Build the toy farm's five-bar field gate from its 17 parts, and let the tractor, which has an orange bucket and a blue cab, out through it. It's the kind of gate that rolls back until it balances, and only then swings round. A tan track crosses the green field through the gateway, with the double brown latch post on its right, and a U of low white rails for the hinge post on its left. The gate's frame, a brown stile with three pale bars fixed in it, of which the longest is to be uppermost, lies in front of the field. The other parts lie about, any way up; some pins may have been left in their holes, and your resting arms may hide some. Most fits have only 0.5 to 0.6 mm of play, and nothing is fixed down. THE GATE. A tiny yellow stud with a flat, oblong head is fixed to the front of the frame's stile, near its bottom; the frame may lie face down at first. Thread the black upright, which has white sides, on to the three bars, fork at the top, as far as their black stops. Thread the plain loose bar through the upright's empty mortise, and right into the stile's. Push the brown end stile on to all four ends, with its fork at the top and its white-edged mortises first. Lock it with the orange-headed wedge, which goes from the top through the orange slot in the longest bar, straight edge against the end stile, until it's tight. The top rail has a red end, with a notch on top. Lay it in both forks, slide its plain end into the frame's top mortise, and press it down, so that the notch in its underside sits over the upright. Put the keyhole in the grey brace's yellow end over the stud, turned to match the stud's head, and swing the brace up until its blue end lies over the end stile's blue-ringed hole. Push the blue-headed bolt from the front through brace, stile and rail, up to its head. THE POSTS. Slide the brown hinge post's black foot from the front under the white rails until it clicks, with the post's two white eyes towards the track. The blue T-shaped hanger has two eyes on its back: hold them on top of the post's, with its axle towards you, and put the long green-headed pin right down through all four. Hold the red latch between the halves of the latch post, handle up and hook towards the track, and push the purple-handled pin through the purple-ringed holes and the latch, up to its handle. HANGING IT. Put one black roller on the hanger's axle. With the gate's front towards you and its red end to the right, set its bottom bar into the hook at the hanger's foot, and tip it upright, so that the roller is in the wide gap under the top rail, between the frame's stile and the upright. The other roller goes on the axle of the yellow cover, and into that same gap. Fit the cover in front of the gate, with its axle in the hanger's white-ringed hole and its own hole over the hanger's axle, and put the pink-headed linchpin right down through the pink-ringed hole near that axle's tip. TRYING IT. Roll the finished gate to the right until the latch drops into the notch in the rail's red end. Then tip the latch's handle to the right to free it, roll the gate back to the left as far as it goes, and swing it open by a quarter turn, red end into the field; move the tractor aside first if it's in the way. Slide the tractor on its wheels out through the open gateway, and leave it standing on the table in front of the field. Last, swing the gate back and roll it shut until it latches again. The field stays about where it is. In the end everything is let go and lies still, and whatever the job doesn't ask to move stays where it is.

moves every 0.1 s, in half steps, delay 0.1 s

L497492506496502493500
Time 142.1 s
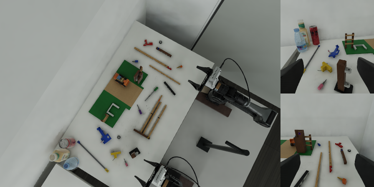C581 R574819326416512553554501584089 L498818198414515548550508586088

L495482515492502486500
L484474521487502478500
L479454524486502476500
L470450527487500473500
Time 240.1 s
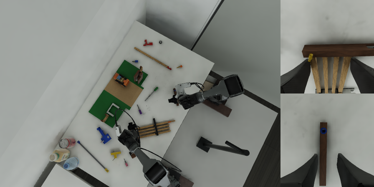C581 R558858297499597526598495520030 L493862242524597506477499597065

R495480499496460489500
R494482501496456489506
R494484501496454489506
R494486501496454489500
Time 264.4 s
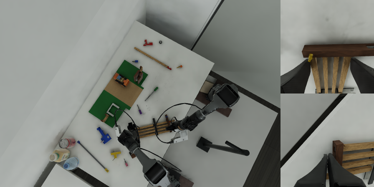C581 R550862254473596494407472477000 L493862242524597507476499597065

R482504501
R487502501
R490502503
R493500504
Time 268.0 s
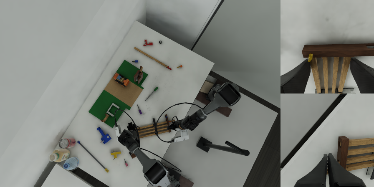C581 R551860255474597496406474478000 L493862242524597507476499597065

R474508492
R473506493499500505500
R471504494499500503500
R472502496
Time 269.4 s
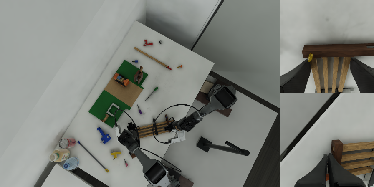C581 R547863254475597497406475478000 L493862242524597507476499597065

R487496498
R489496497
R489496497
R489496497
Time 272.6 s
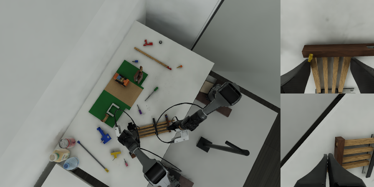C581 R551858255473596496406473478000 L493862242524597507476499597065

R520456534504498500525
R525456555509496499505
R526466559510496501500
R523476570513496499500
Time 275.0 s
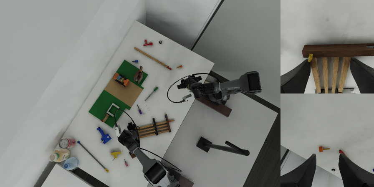C581 R568840328490587548408510462036 L493862242524597507476499597065

R496528584516494476500
R491532568511494480500
R490530554509494483500
R492526546508494486500
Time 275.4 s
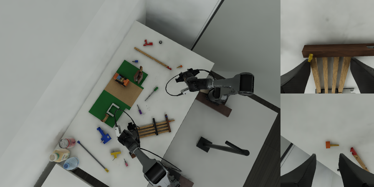C581 R567843338496585552409519462036 L493862242524597507476499597065

R495518538507496489500
R498516532507496489500
R502516527506498490500
R504518526506498490500
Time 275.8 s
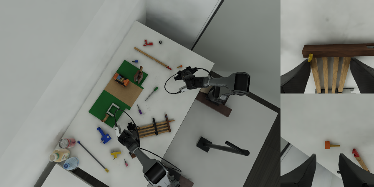C581 R566847342497585553410521461036 L493862242524597507476499597065

R506518526506500490500
R508520525506500490500
R510520524506500490500
R512516521506498490500
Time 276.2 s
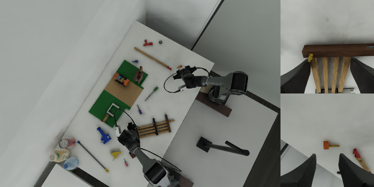C581 R565849344496585553410520462036 L493862242524597507476499597065

R513512518505498488500
R514508515505498488500
R513508513505498488500
R513508513505498488500
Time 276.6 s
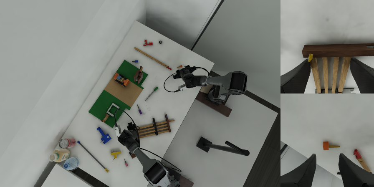C581 R565850345496585553409520462036 L493862242524597507476499597065

R513506513505498488500
R512504512504498491500
R510502508503500494500
R509500504501500495500
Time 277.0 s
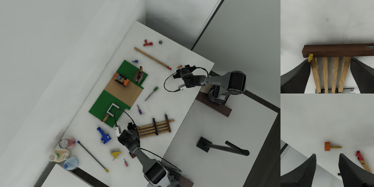C581 R565851346498584554410522462036 L493862242524597507476499597065

R508500502
R505500501
R504500500
hold
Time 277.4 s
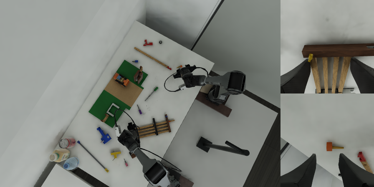C581 R566851346499584555411524461036 L493862242524597507476499597065

hold
hold
hold
R500512507500498500488
R497522515500498500488
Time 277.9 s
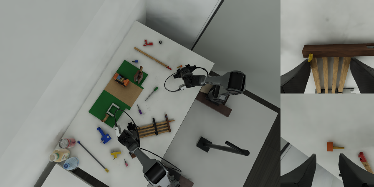C581 R566851346500584555411525462033 L493862242524597507476499597065

R496520514500498500493
R489520513
R488520512499496505500
R490522511499496505500
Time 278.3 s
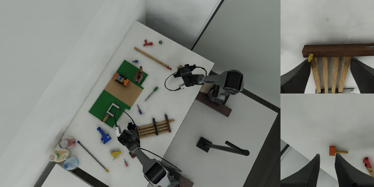C581 R567854349501584555412527461023 L493862242524597507476499597065

R491518508499496505500
R490516506
R491516505
R491516505
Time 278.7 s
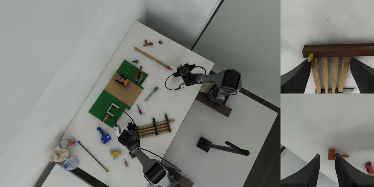C581 R567857350500584555412526460023 L493862242524597507476499597065

R491516505
R493512504
R495512499
R495512496
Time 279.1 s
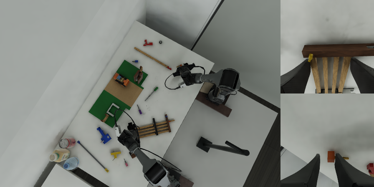C581 R566858352499583556412526460023 L493862242524597507476499597065

R496512493
R496512493
R496510493
R496510493
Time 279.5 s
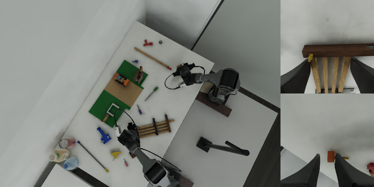C581 R566858352499583556412526460023 L493862242524597507476499597065

R497506495
hold
R498496501
R498496501
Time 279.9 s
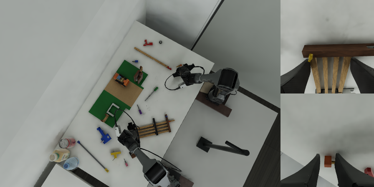C581 R566860351499584554412525459023 L493862242524597507476499597065

R499496503
R499496503
R498496501
hold
hold
hold
hold
R498498501
R498500501
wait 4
R498502501
hold
hold
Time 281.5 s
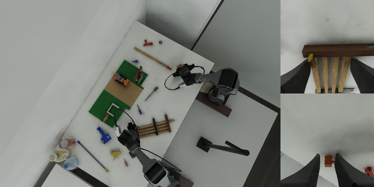C581 R566860351498584554412524460023 L493862242524597507476499597065

hold
hold
hold
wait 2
R500502500500500500477
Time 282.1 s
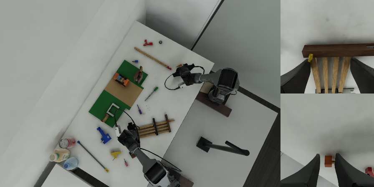C581 R566860351499584554412524460023 L493862242524597507476499597065

R500502500500500500477
R500500500500500500490
R500500500500500500491
R502500499500500500491
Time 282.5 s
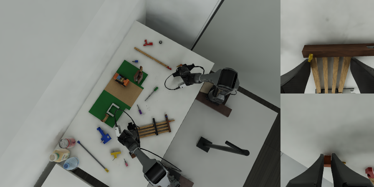C581 R566860351499584554412525460011 L493862242524597507476499597065

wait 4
R503482501499500498491
R507464500501502497491
R488444484500490500491
R469434467499480503491
R459450457499474505491
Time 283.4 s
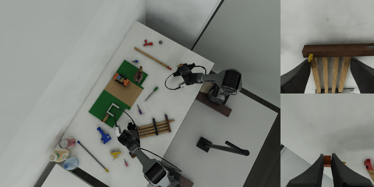C581 R565855350497584554413525458011 L493862242524597507476499597065

R458470455497474506491
R461484458497474506491
R460486459498474508491
R451486445497466511491
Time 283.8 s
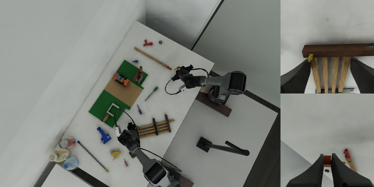C581 R559850343488584553419523446011 L493862242524597507476499597065

R443488431495460512491
R451492441497464511491
R457496435494464510491
R457496428494460510491
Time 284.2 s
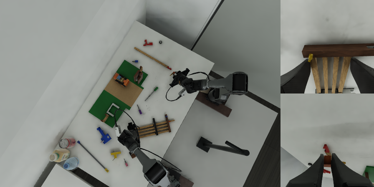C581 R552848334475584549429519432011 L493862242524597507476499597065

R461496435494464510491
R463496429494464513491
R463496422494462513491
R467496429493466511491
